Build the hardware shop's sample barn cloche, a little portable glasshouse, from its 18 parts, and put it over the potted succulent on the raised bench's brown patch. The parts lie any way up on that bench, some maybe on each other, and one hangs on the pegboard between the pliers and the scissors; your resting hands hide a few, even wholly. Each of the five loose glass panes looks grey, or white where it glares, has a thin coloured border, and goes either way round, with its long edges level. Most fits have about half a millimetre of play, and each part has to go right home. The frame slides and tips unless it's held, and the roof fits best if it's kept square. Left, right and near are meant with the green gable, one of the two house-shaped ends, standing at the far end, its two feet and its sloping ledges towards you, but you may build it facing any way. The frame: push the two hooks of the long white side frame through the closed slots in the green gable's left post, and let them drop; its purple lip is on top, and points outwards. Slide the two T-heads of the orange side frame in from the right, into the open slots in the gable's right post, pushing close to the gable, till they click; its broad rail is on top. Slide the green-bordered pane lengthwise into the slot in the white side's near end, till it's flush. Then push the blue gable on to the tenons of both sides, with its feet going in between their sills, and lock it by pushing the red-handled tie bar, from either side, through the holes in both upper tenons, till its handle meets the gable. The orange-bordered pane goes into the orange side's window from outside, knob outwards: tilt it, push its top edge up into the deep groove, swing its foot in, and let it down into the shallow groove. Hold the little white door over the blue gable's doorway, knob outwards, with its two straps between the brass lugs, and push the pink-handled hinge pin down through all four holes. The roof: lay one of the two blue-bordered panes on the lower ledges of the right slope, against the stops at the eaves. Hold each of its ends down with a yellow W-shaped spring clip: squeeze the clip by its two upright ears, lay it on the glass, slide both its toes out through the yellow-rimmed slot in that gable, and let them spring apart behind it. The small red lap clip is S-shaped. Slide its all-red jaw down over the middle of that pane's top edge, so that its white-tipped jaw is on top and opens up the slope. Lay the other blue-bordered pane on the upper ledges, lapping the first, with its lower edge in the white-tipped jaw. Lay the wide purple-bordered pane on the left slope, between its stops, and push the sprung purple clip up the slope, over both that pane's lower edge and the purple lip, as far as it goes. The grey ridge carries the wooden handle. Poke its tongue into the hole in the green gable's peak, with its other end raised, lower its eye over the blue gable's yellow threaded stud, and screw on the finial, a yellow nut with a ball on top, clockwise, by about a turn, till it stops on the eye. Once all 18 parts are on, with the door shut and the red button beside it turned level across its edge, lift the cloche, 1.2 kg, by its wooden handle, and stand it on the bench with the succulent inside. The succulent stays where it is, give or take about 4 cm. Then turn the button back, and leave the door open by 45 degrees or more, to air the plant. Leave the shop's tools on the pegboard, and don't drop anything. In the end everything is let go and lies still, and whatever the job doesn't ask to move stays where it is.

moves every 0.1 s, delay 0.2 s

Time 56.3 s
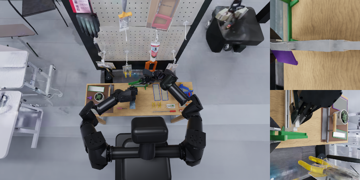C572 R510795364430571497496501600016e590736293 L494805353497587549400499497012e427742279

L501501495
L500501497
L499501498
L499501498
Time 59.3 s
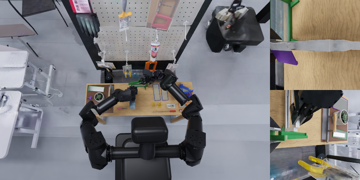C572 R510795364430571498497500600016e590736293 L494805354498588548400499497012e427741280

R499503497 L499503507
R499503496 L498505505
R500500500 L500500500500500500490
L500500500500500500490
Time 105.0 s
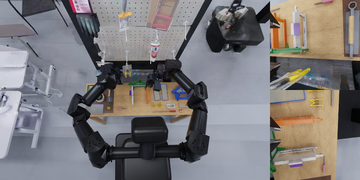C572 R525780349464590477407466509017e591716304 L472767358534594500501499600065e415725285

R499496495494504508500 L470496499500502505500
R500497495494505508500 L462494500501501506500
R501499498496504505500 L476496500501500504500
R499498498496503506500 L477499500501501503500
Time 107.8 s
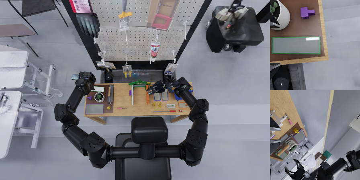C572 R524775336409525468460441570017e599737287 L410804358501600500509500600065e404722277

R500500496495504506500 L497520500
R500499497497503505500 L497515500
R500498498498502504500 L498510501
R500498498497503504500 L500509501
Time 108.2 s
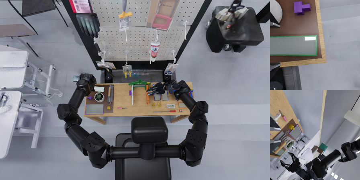C572 R524775334406517471467443575017e600739285 L409811358501600500509500600065e407724278

R500498498497503505500 L500508501e507508501
R500499498497503504500 L500507501e506508500
R499499498497503504500 L501507501
R500499498497502504500 L501506501
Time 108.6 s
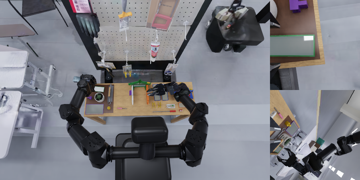C572 R524775333404510474473445579017e600741283 L409815358500600500510500600065e409726279

R500499498497502504500 L501506501
R500499499498502503500 L501504501
L500502501
hold
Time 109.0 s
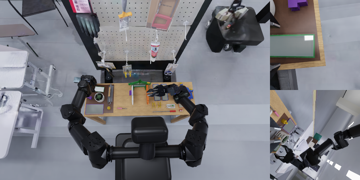C572 R524775332403504477478448582017e601742281 L409817358501600500509500600065e410728279

R500498501
R500498501 L502499502
L502499502
hold
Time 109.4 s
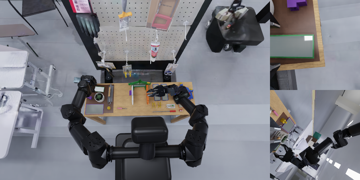C572 R524774332403504477479448582017e601743281 L409817358501600500509500600065e411728279

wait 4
R500499497495504505500
R499498493490508510500
R499502489488508511500
R500501489488509510500
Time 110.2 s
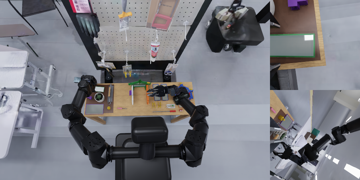C572 R524773331401493485490454588017e603744277 L409817359501600500510500600065e411728279

R500501490487510509500
R500501488487509509500
R499501488487509509500
R499502488486509508500
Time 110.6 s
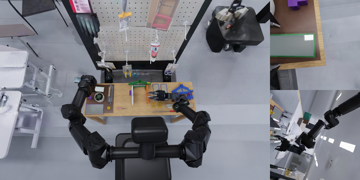C572 R524773328402480500507468595017e607747269 L409817359501600500510500600065e411728279

R499502488486510507500
R499502487486510507500
R499503486486509506500
R499503487486509506500
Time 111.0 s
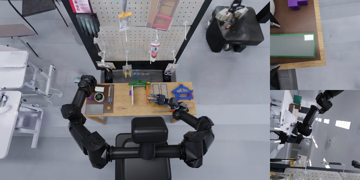C572 R524773324407472523526492596017e613747259 L409817359501600500510500600065e411728279

R499503488486509506500e508501475
R498503488485510506500e507502475
R500501489486511507500
R499501488486510507500
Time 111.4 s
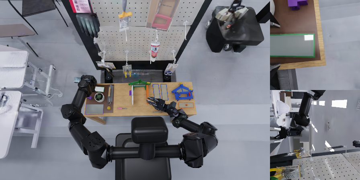C572 R524774321413471541539512591017e617747252 L409817359501600500510500600065e411728279

R499502488486510506500
R499502488486509506500
R498503487486509506500
R498503488486510507500
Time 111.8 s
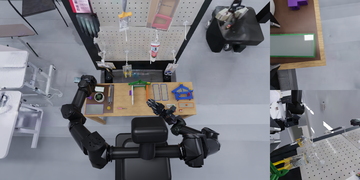C572 R524774318424475559551533579017e619747244 L409817359501600500510500600065e411728279

R498503487486510507500
R498502488485510507500
R498501487486509507500
R498502488486509506500
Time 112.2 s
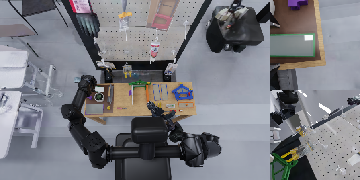C572 R525775314438484577559555559017e619747237 L409817359501600500510500600065e411728279

R498503488485510506500
R497503487486509506500e494503480
R497502491491504504500e496502485
R499502495493504502500
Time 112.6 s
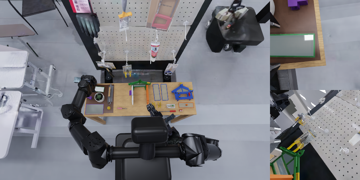C572 R525776310449496586562568539017e619748232 L409817359501600500510500600065e411728279

R501503495491506502500
R498503492490505503500
R498501495494503502500
R498502495494503502500
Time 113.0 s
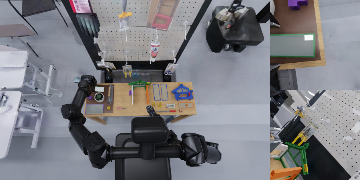C572 R525778307456506590562574525017e618748227 L409817359501600500510500600065e411728279

R499504494492504502500
R498503495494503502500
R498501497
R499501498
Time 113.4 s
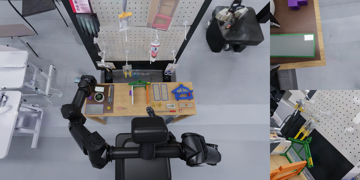C572 R525778306460513591562577517017e617748226 L409817359501600500510500600065e411728279

hold
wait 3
L500506500500500501500
L499510500
L500510499
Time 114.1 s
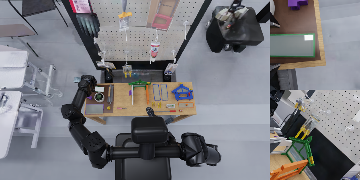C572 R525778306460513591562577516017e617749225 L409818359500600501509499600065e412728280

L498508500
L500507500500500501500
L500506499
L500507499
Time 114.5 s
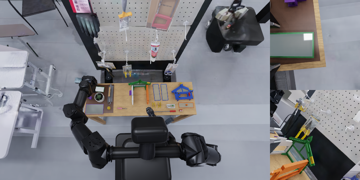C572 R525779306460513591562577516017e617749225 L409821359499600501509500600065e414729281

L499509499
L499508499
L499503500
hold
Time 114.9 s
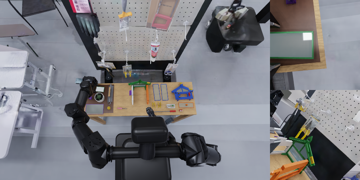C572 R525779306460513591562577516017e617749225 L409824359499600500509500600065e416730282

L500500500500501500460
L500501499500501500460
L500501500500500500460
L500500500500500500460
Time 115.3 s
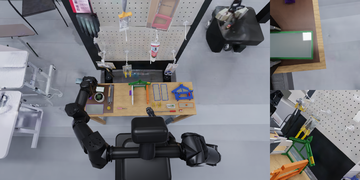C572 R525779306460513591562577516017e617749225 L409824359499600500510500600051e416730282

L500500499500500500460
L500500499500500500460
L498501499
L498501499
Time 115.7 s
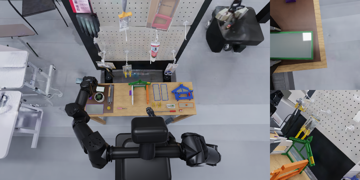C572 R525779306460513591562577516017e617749225 L409824359499600500510500599051e416730283

hold
hold
hold
hold
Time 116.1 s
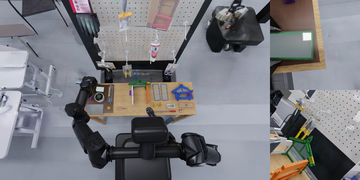C572 R525779306460513591562577516017e617749225 L409824359499600500510500600052e415729282

L500488499
L500475499
L503467501501501499490
L508465500501503499490
L507475499
L507475499502502499490
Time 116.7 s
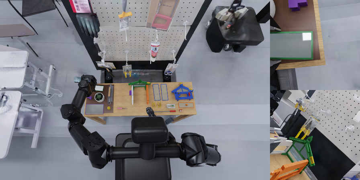C572 R525779306460513591562577516017e617749225 L410812358499600500511500599052e409727278

L508469498502502498490
L508463499502503498490
L506476500
L509477500502503499490
